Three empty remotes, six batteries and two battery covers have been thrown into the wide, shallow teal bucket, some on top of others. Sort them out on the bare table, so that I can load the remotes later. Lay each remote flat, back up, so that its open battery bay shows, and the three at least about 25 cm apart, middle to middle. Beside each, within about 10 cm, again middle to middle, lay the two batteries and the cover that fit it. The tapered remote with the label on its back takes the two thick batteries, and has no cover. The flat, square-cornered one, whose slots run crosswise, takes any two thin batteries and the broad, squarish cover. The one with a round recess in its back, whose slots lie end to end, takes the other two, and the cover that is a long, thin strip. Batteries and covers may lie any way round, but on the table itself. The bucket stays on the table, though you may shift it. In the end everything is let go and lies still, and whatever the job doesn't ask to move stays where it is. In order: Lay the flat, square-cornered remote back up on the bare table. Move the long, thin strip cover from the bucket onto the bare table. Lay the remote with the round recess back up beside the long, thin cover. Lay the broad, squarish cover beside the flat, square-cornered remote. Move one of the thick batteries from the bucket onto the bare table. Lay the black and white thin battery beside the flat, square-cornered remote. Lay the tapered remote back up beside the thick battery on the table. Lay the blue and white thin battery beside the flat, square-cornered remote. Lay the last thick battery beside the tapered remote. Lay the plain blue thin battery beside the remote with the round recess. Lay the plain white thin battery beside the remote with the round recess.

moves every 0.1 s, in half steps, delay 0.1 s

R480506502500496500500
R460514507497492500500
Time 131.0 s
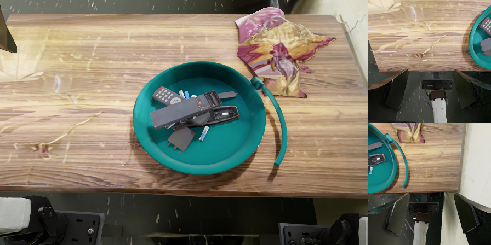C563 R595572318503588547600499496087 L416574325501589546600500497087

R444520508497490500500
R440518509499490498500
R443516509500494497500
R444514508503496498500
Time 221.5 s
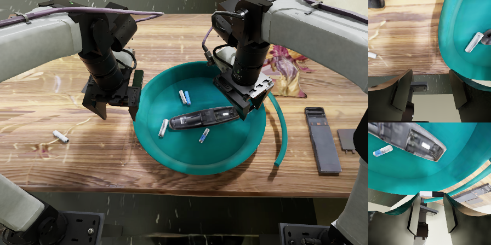C563 R540628322502600493582502558043 L462629320501600502599499487072

R543510508509558499490 L564492506497556502500
R543510508509558499490 L564492506497556502500
R545512507507558500490 L562494504497556502500
R546512509507558500490 L561494503497556502500
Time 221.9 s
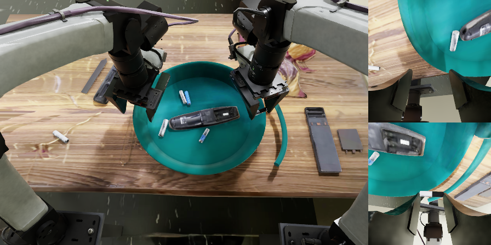C563 R546628322501600494594501533043 L473629322502600502593499462072

R546512509507558500490 L561494503495558504500
R543512508507558500490 L562494504495558504500
R544512505507558500490 L561494503495558504500
R544512505506558498490 L562494500496558505500
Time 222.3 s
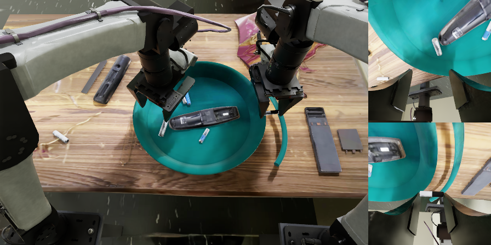C563 R553629322500600495600500505043 L485628323502600502579500439072

R545512507506558498490 L560494498496558505500
R545512507506558498490 L559496499496558505500
R546512506506558498490 L557496501495558506500
R547512503508558497490 L557498501495558506500
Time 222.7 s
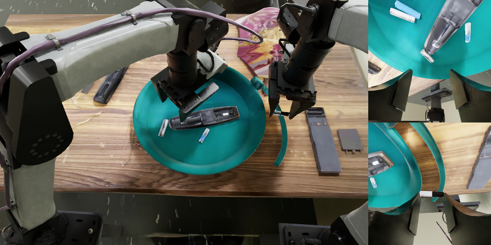C563 R560629322500600495597499477043 L496628325503600503561500420072

R546512506508556497490 L557500501495558506500
R546512506508556497490 L555502497496558508500
R547514508506556498490 L551512495494556509500
R548514505506558498490 L547524493494554509500
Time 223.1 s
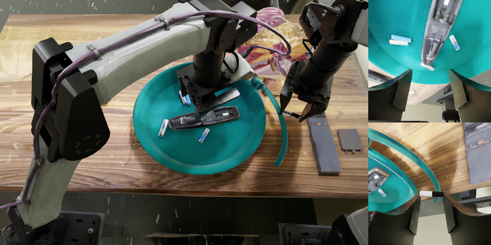C563 R567629321499600496587498451043 L508628327504600503538501408072

R548518505506558498490 L527544493494542509500
R547524503506558498490 L511558492494530509500
R541538505506550498490 L501544494495520506500
R532548507506540498490 L504532499498512504500
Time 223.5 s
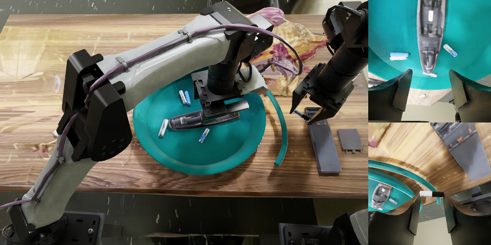C563 R574631320499600496570498429043 L510633326501600500524500403072

R524550510506530498490 L508522501498510501500
R518536511506520498490 L508518501498508501500
R514534512506514498490 L507518500498508501500
R511536509506508498490 L507518500498508501500
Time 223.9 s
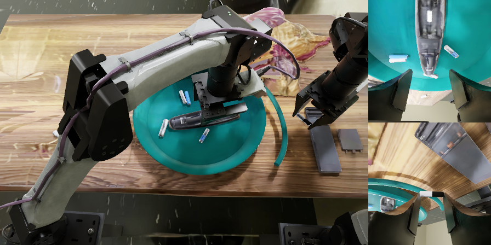C563 R575634320499600497562498422043 L510634326501600500523500403072

R511540505503506498490 L507512500500506500500
R511540505 L507506500
R512540506 L504500499
R512542503
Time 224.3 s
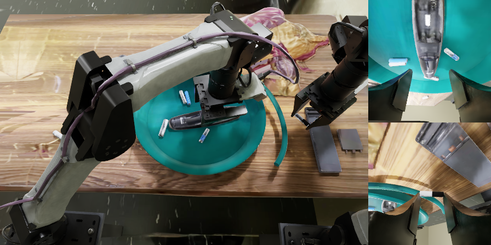C563 R575637321499600499561500421043 L511636326500600500520500402072

R513544501
R512540499
R512536499
R512534499
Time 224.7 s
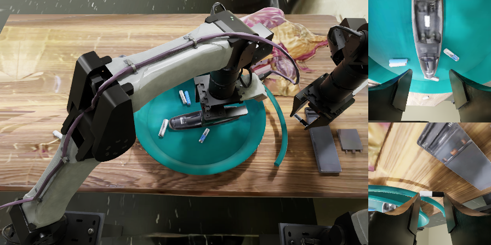C563 R576638322499600501561501421043 L511636326500600500520500402072

R512534496496504498490
R512534496496504498490
R509528496496504498490
R507516500
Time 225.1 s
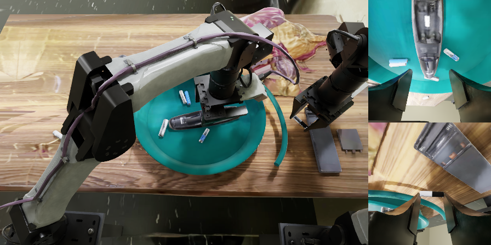C563 R577642321499600499560499420043 L511636326500600500520500402072

R502504503
hold
hold
hold
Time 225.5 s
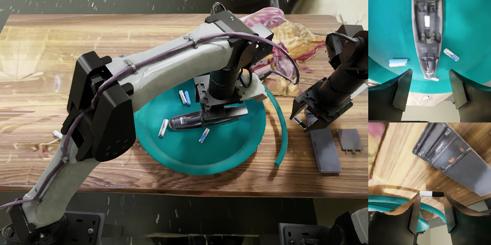C563 R577642322500600500559500419043 L511636326500600500520500402072

hold
R498514497 L484510502
R493528497 L470520502
R493528497 L472514503
R492526503 L489496513505500494500
R492520506 L506482525511500487500
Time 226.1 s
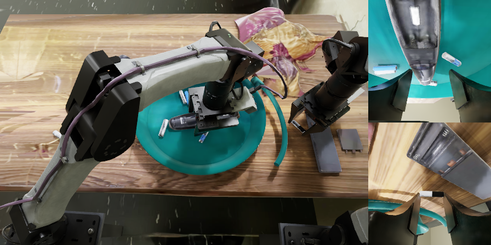C563 R577646320500600498559498419043 L507645323494600495520496402072

R490518507 L505484521509500489500
R492516503 L501484514507500490500
R492510503 L501482514507500490500
R492504503 L501482514507500493500
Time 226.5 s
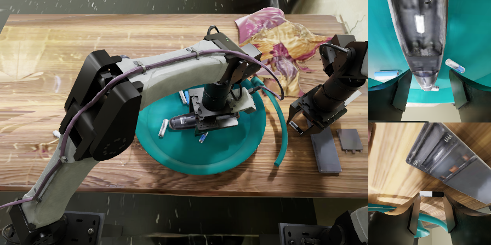C563 R577649321500600499558499418043 L507648324496600497520497402072

R492502503 L501486514507500493500
R491502501 L501492514505500494500
R493502500 L501496514505500494500
R496500501 L501498514505500494500
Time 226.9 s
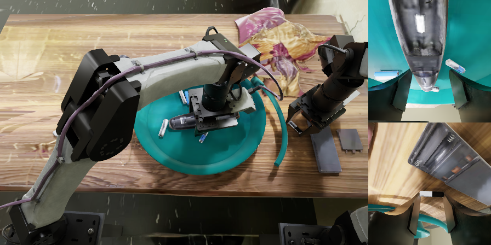C563 R576649321500600499559499419043 L507648324497600497520498402072

L499496513504500495500
L498496511
L498496511
L498496511
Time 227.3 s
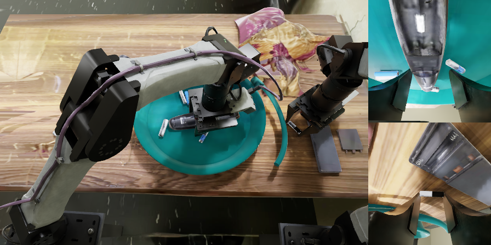C563 R576649321500600499559499419043 L507648324497600498520498402072

L498496511
L498496511
L498496511
L499496508
R500500500500500500514 L500496503502500499460
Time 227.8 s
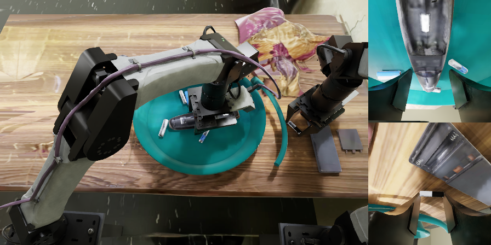C563 R576649321500600499559499419043 L507648325499600499520499402072

R500500500500500500514 L502496499500500500460
R500500500500500500513 L502496496500500500460
L502496496500500500461
L503496498500500500461
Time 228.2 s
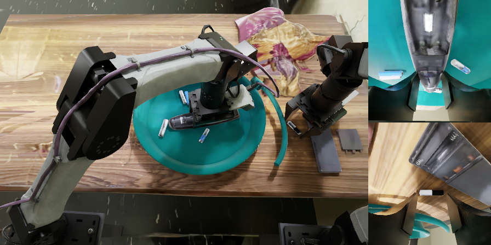C563 R576649321500600499559499419056 L507648326499600499520499402040

L503496498500500500461
L503496498
L503496498
L504496499
L503498500
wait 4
R500478500 L501476502
R500458500 L500456500
R500436500 L496438498
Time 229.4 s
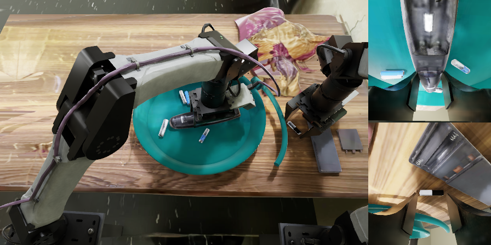C563 R576649321500600498559499419056 L508645327501600501520500402040

R500418500 L487430489
R499406498 L481424484495500506490
R496400495 L479422481495500506490
R480408490501496502474 L466424477493500507490
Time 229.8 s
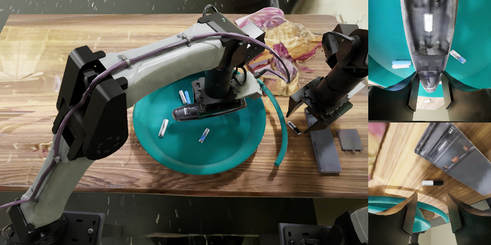C563 R576640323500600499559499419056 L510636328503600502520501402040

R467420485500494500474 L457424475493500507490
R450436479498490501485 L440436469493502507490
R441446481500490500500 L429440467496502505490
R438456483503490500500 L418454468
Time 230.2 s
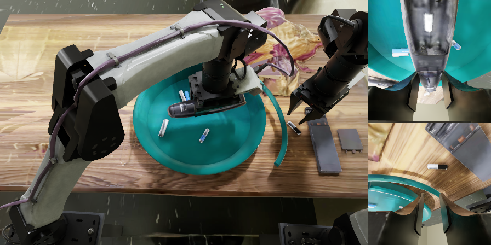C563 R570634322500600498563498422030 L506629326501600500520500402040

R436460487503492500500 L416472472500504503490
R439464490506492501500 L424488481
R438464493506492501500 L432498485502508499490
R438468493504492502500 L435498488503508498490
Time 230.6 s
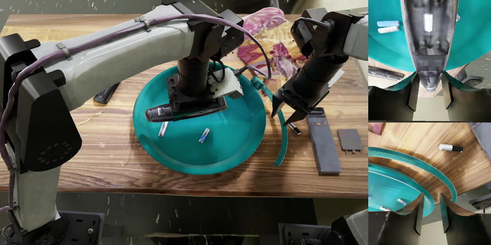C563 R557632319501600497570497429030 L492625319498600498520498402040

R439470495504494502500 L435498488504508495490
R439476495503494500500 L433496487504508495490
R438482493500492500500 L436496487505508496490
R437486491498492501500 L436498487505508496490
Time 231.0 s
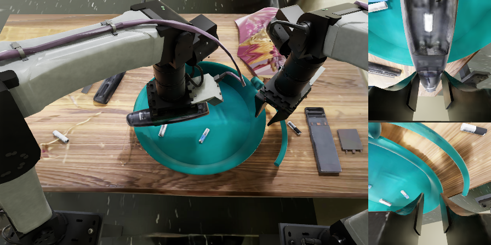C563 R546629319500600500575500434030 L481625317499600498518498402040

R439488490497492500500 L434500484503508498490
R440488489497492500500 L431502483502508499490
R439486490497492500500 L431500483502508499490
R438488493497492500500 L433502482502508499490
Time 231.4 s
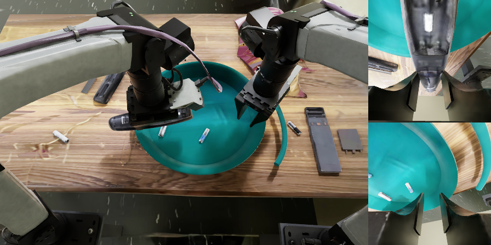C563 R535629318500600500579500439030 L471626314499600499517499401040

R440488492497492500500 L430502479502508499490
R439488490497492500500 L430502479502508499490
R440488489497492500500 L430504479502508499490
R440492489497492500500 L430504479502510499490
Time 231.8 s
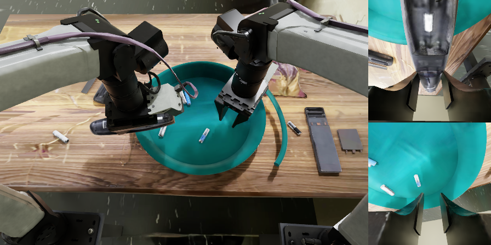C563 R524629317500600500583500445030 L460625311500600499516499401040

R443498489496492498500 L429506477500510500490
R453516490496494498500 L429506477500510500490
R461530491496494498500 L431506476500510500490
R478544496 L431508476498510501490
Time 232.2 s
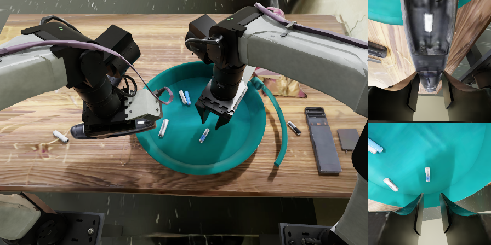C563 R515632315501600498586498450030 L449626308500600500515500401040

R484554505 L431508473498510501490
R491540509 L431508473498510501490
R496526505 L429510470498512501490
R495508506 L429508470498512501490
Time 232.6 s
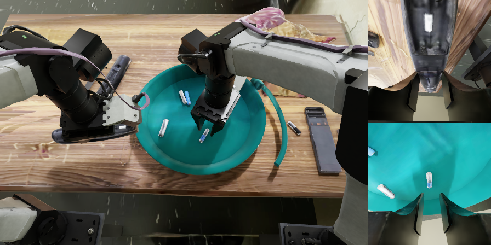C563 R514639315502600498587497450030 L439626305501600501514501401040

R496504505 L430510469497512502490
L432510468494512502490
L430510464492514503490
L430514462492514503490
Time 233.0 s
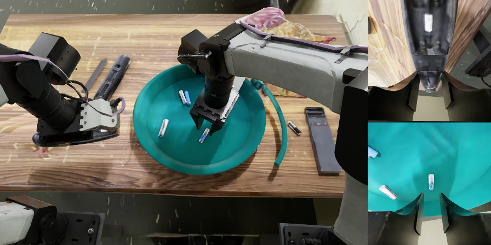C563 R513639316501600499587499450030 L428626304501600504514503401040

L431520456491514501490
L441534456490514503490
L449548460490514503490
L467558472491516501490
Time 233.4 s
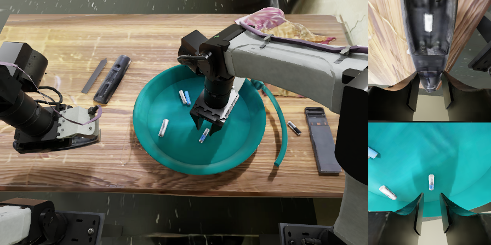C563 R513639316501600499587499450030 L419628300500600502513502401040

L479556485497514500490
L488548497500512500490
L492536499503508500490
L494534499
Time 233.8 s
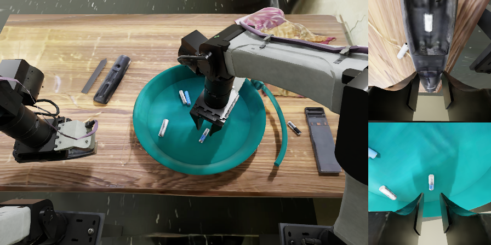C563 R513639315501600499587499450030 L415636297500600500509500400040

L496534495
L497534492
L497532492
L497534490
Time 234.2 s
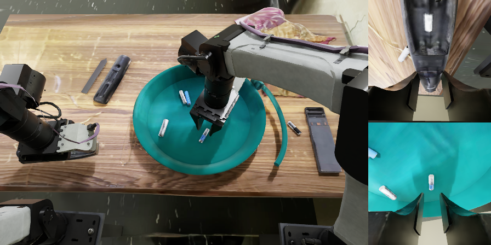C563 R513639315501600499587499450030 L415638298500600502508502400040

L497534490494502499490
L496534488493502500490
L497526490494502499490
L499520488
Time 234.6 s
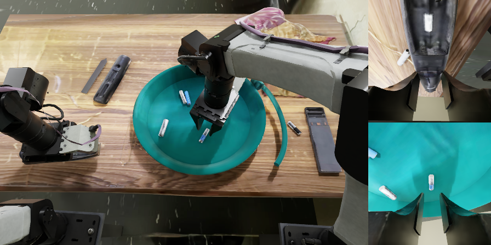C563 R513639315501600499587499450030 L415641298500600502508502400040

L499516486
L498516484494502499490
L500516483493502500490
L500516483493502500490
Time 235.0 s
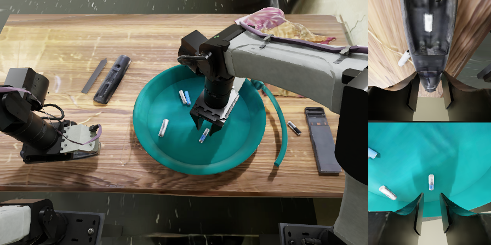C563 R513639315501600499587499450030 L415642298500600502508502400040

L499512486494502499490
L499508491
L499504496
hold
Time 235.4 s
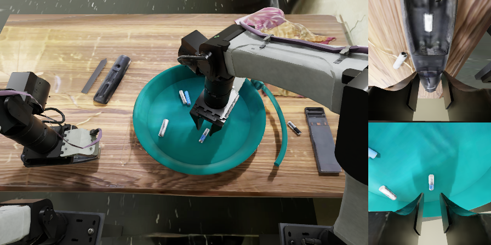C563 R513639315501600499587499450030 L415643297500600500507500400040

hold
hold
R499514498 L502512499
R499526498 L502520499
R497532500 L500524500
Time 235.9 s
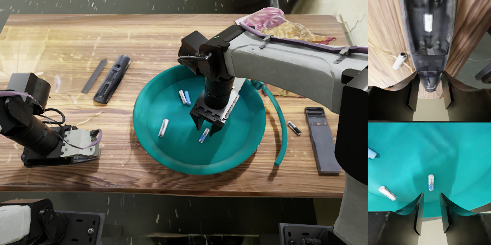C563 R514641315501600498587498450030 L415645296500600499507499400040

R495524504 L501518504
R492518506 L500512507
R489514505 L500510507
R491518504 L501512504
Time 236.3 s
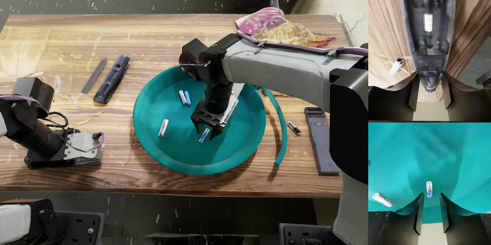C563 R514644315502600498587497450030 L415647296500600499507499400040

R492520503 L501512504
R493520500 L501512504
R491516501 L501510504
R491508501 L501506504
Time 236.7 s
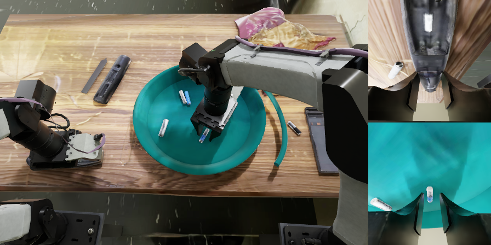C563 R514647315502600498586497450030 L415649296500600499507499400040

R491504501 L501504502
R491504501 L501500502
R491504501
R491504501
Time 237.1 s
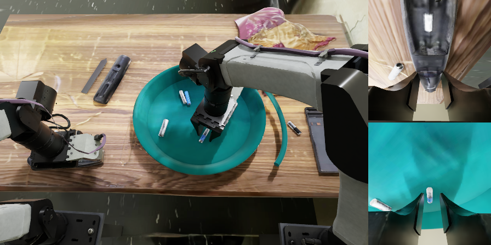C563 R514648315502600498586497450030 L415650296500600500507500400040

R492504503
R492504503
R494504502
R497504500501500502470 L501500502500500500516
R500504500500500500470 L501500502500500500516
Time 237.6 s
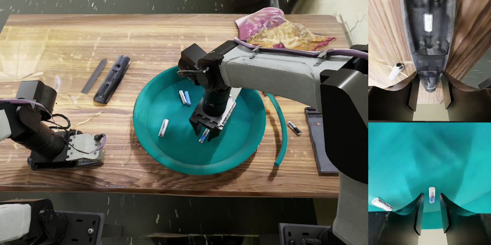C563 R513648315500600499587499450015 L415650296500600500507500400040

R503504500500500500485 L501500502500500500515
R504502499499500498492
R504502499499500498492
R503502500499500498492
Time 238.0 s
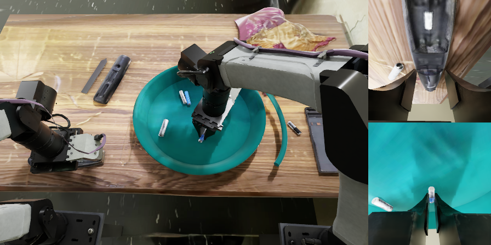C563 R513648315500600498587499450009 L415650297500600499507499400055

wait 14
R503482500 L498476501
R503460500 L500454500
R503438500 L500434500
R503416500 L500422493
R507400500502498499492 L503422483
R514390495 L506424474492498499500
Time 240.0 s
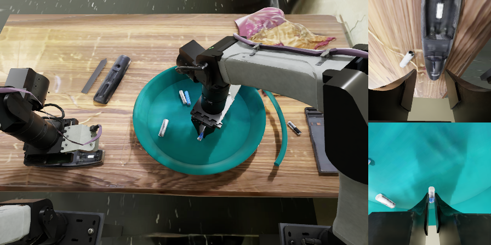C563 R512644316500600498587499450009 L415641300500600504507504400055

R538396487502492499492 L522434476490490500479
R557398486502488499492 L540442481490480500479
R574412486503484500492 L556458489490472500487
R590430484502482499492 L560472491490462500500
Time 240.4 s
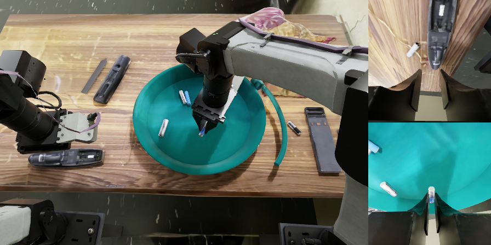C563 R513636315500600499588500452009 L419631302501600504510504401035

R599452480498480497492 L561488493490454500500
R596462480498476497492 L561492495491452501500
R592464480502474499492 L563494501493450500500
R589462483503474500492 L564492506496450501500
